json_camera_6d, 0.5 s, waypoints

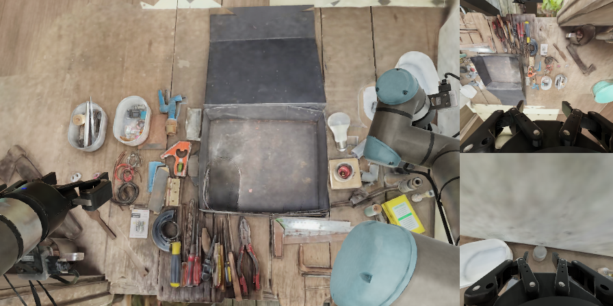R 527 -71 970, 63 21 75, -2 97 -25, 58. L -254 42 624, 8 -27 96, -100 0 8, 87. Camera 1029, -9 -25 -97
{"right": {"position": [0.527, -0.071, 0.970], "rotation": [0.780, -0.140, -0.610, -0.025, 0.967, -0.254], "gripper": 0.058}, "left": {"position": [-0.254, 0.042, 0.624], "rotation": [0.021, 0.962, 0.273, -0.996, -0.002, 0.084], "gripper": 0.087}}

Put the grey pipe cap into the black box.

{"right": {"position": [0.520, -0.072, 0.974], "rotation": [0.780, -0.140, -0.610, -0.025, 0.967, -0.253], "gripper": 0.059}, "left": {"position": [-0.254, 0.042, 0.624], "rotation": [0.021, 0.962, 0.273, -0.996, -0.002, 0.084], "gripper": 0.087}}
